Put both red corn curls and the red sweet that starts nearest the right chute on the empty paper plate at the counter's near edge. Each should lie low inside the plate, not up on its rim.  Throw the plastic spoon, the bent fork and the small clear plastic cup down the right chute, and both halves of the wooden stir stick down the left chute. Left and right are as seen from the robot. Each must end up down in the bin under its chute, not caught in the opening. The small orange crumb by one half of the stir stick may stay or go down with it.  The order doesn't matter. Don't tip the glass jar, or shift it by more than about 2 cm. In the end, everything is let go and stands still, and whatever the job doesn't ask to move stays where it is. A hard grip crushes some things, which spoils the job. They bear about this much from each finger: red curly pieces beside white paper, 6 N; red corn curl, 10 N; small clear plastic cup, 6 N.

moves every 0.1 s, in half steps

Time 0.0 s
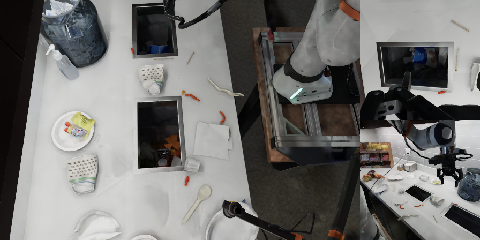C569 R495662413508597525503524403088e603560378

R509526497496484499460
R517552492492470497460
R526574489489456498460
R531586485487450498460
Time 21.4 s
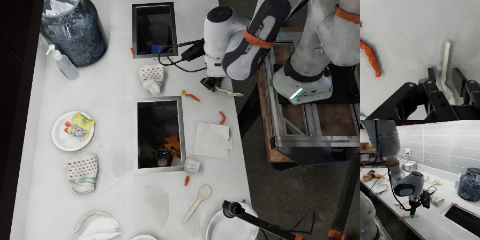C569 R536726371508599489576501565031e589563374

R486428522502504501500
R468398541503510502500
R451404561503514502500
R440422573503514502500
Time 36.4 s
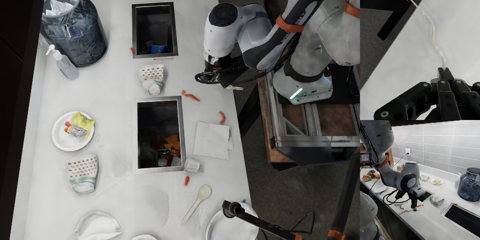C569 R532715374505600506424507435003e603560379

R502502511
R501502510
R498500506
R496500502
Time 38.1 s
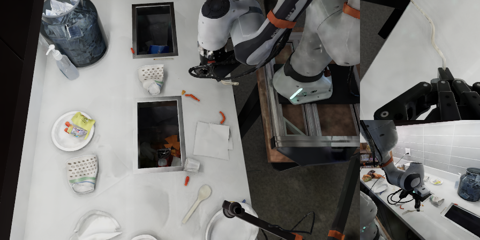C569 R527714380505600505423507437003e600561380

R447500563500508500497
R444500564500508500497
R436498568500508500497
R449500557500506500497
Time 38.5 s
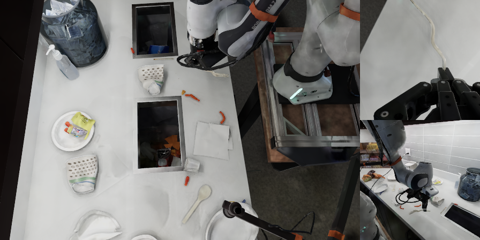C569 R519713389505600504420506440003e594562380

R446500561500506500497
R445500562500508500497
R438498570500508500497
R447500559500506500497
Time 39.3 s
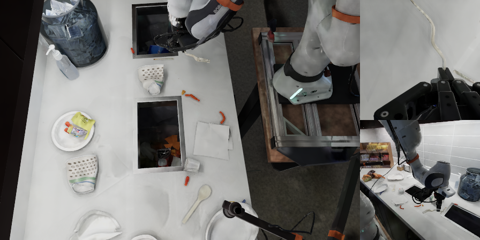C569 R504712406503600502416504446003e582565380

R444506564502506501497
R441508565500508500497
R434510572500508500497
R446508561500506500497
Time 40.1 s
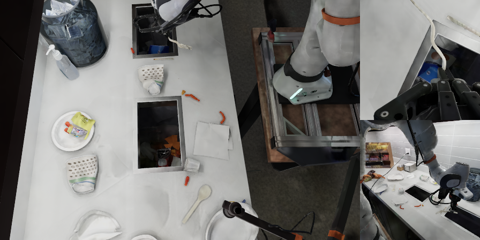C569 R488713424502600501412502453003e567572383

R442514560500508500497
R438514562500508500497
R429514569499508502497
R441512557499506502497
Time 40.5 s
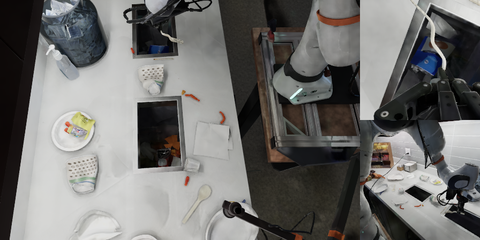C569 R480715432501600500410501456003e560577385

R445514555499506502497
R450514548500506500497
R453510543500506500497
R456508538
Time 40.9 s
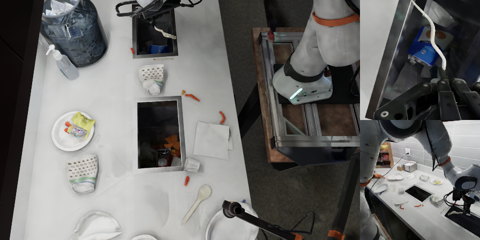C569 R474716439501600500409501458003e555582387

R461506534499504502497
R469506530
R474504526499504502497
R479504522
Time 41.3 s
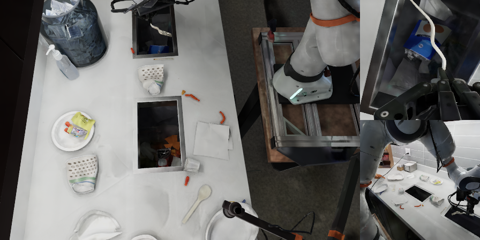C569 R470717443501600500408501460003e552585389

R483502515
R484502514
R484502514
R483504515
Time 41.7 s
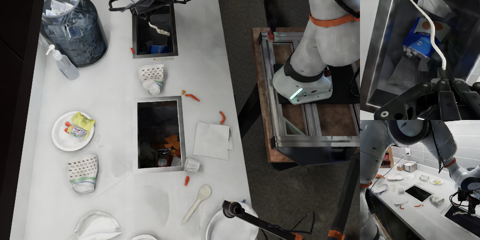C569 R468717444501600500408501460003e551586390

R487502513
R491502511
R493500507500502500528
R495498504500502500528
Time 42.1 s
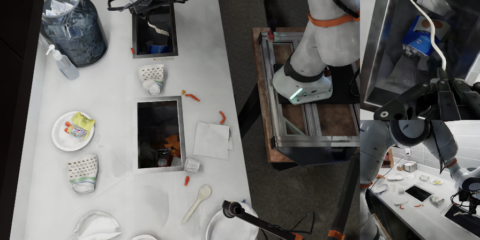C569 R467718445501600500408501460009e550587390

R495498504500502500527
R498498503500502500517
R499500504500502500509
R501500503
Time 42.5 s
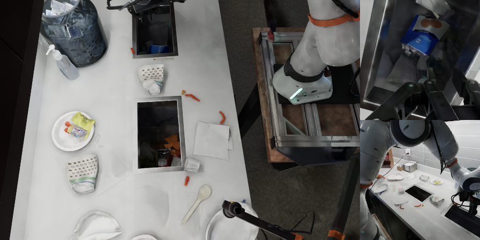C569 R467718446500600500408500460031e550588391

hold
hold
hold
hold
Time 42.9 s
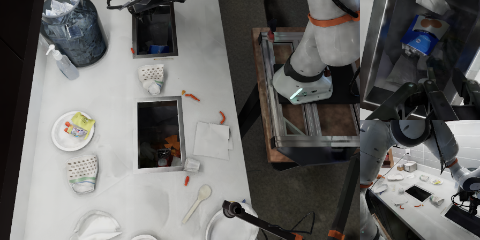C569 R467718446500600500408500461031e550588391

hold
hold
hold
hold
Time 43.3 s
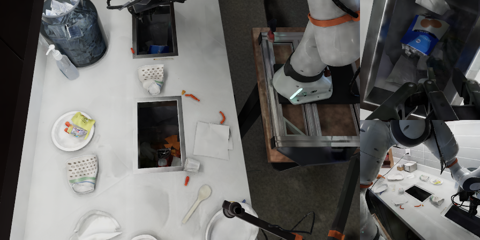C569 R467718446500600500408500461031e550588391

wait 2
R490496472500498500493
R478490445500498500493
R467486422502498501494
R474486433
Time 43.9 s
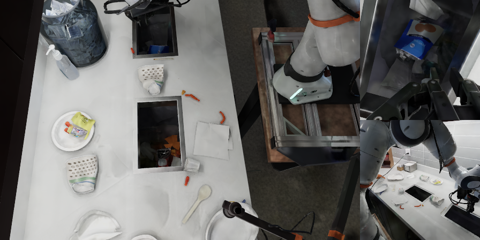C569 R463718439500600499408500461024e549588389

R475482429503496499500
R477478428
R477476425
R483476439
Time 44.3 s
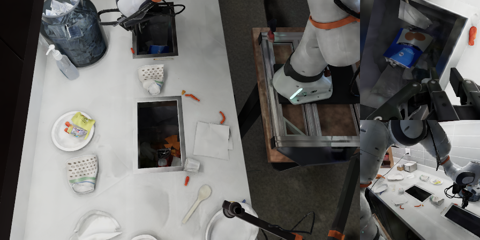C569 R458717428500600500408500460024e548588384

R487476444
R492478454
R493478460501498498500
R495480463
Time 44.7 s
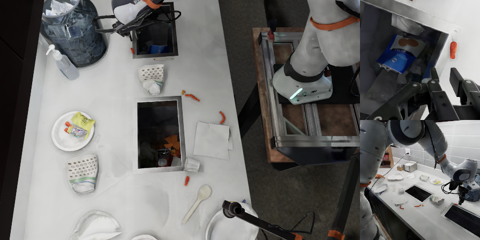C569 R455716421500600500409500459024e548588381

R497480467
R499482473
R501484477
R501484479
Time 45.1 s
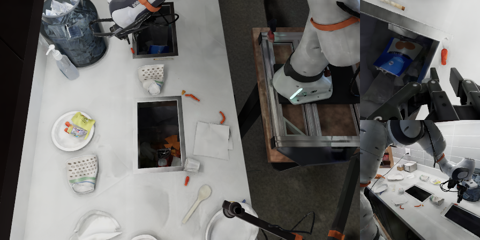C569 R454715417500600500409500459024e548588380

R501484479
R501484479500496500500
R504484483
R505486489
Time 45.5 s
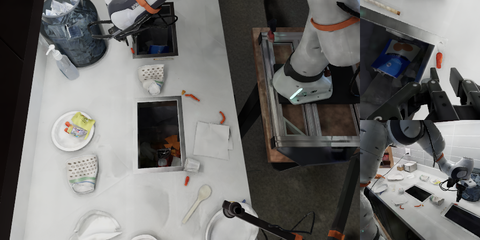C569 R453714415500600500409500459024e548588379

R507486493
R509486494
R509486494
R509486494
R508488495
R509490497
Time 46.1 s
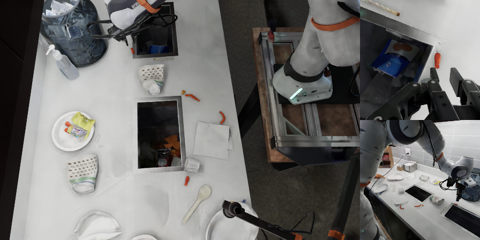C569 R452713414500600500409500458024e549587379

R510496499
R510500499
R507502500
R503502502
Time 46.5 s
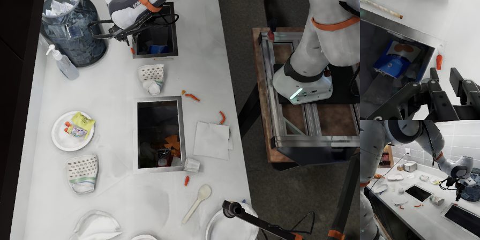C569 R454713414501600499409500458024e549586379

hold
R498500503
R496500502
R496500502
R496500502
R496500502
R496502502
R496502502
R497502501
R497502501
hold
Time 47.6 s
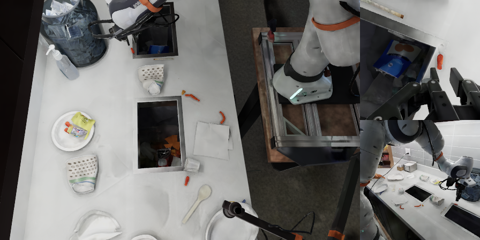C569 R454712414501600500409500458024e549586379

hold
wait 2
R497522498
R495538497
R492550497
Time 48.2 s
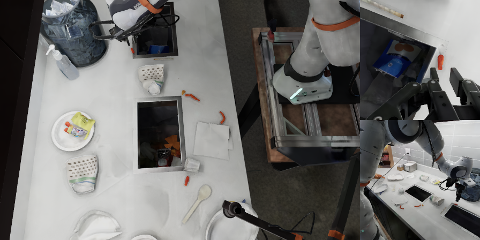C569 R454714414500600500409500458024e549587379

R491556496
R489546495
R487540494
R484532495
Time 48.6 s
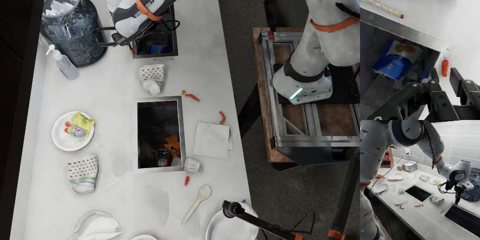C569 R455720414501600502410502457024e547589378

R484528495
R484526495
R484526495
R483528494
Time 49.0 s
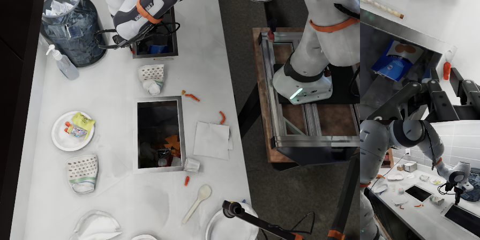C569 R455722415501600502410502457024e546590378

R483526494496502502500
R483524494496502502500
R483520494496502502500
R483514494493502503500
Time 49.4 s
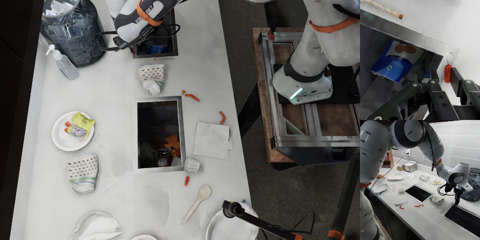C569 R455724415501600503410502457024e545591378

R483512494493504503500
R483510494493502503500
R483510494494502501500
R485510497
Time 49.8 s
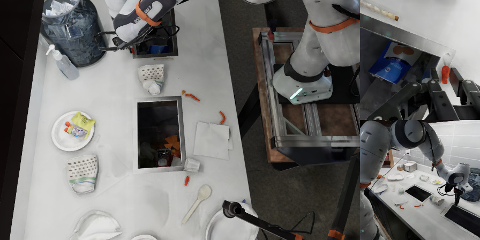C569 R454725414500600501409501458024e545592378

R488508500
R494506501
hold
hold
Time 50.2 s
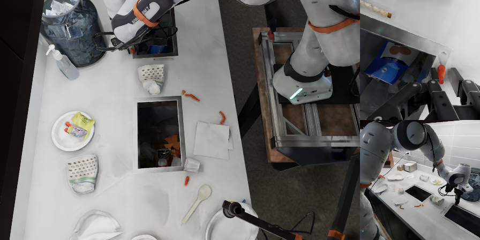C569 R452726414500600501409500458024e543593378

R506498499
R507498497
R505496496
R505496496
R505496496
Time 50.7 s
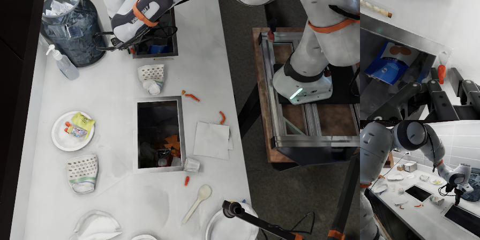C569 R452726414500600500409500458024e543593379

R504496498
R503496499
R503496499
R503498499
R503498499500500500477
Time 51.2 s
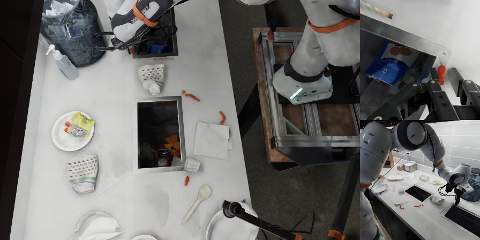C569 R452726414501600500409501458023e543593379

R503498499500500500477
R503498499500500500479
R503498499500500500488
R503498499500500500491
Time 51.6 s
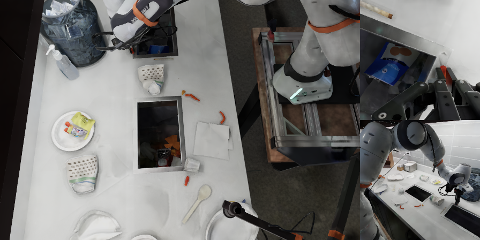C569 R452726414501600500409501458010e543593379

R503498499502500501491
R503498499502500501491
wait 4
R502482501
R499468502
R505438489
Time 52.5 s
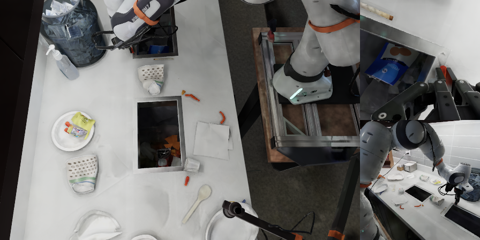C569 R452724413500600500409500458010e545592378

R512414477
R518428480
R519450486
R517478499
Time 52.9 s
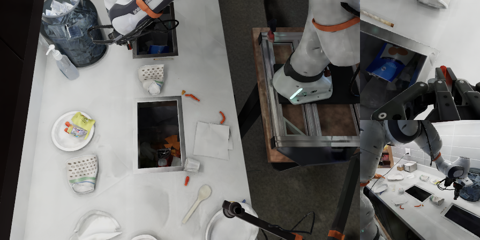C569 R452713409498600499410497457010e549586377

R515496507503504495491
R512504510503504495491
R508504510503504495491
R505502508503502495491
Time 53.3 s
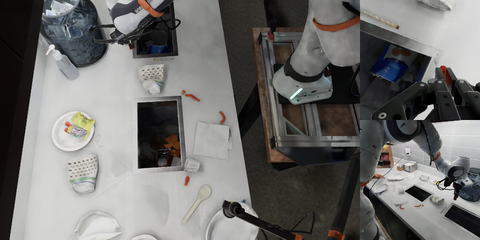C569 R454714410499600499409499458010e550585377

R499500504
R496500502
R493498500
R492498502
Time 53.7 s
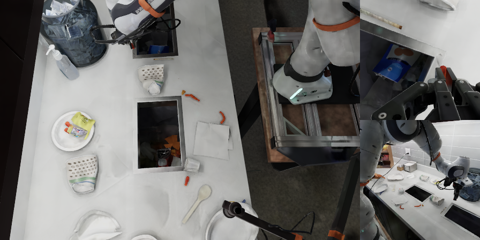C569 R455713410501600500409500458010e550585377

R492500502
R493502503
R496504502
R497506501
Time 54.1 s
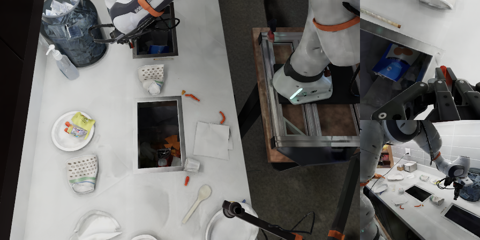C569 R454713410500600500409500458010e550585377

R497506501
R497506501
R497504501
hold
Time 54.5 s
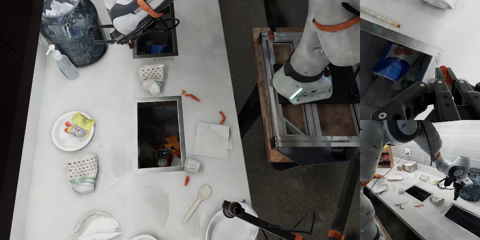C569 R454714410501600500409501458010e550586377

hold
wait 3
R526488486497504501491
R550478471493506500491
R573468457490508501491
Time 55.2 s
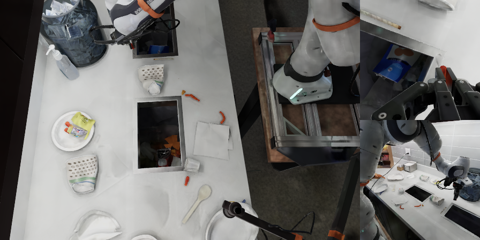C569 R456714410501600500409501459010e550585376

R570466458490506501491
R581462452487508501491
R590462449486508503491
R601464444484510502491
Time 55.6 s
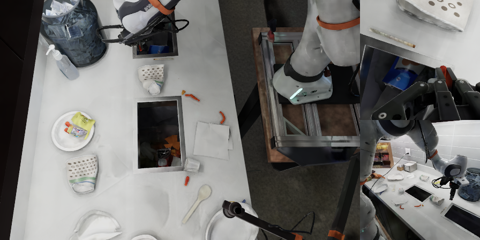C569 R464710405503600496408502461010e557579376

R585470450486510503491
R588474450485510505491
R590478449485510505491
R600482446484512506491
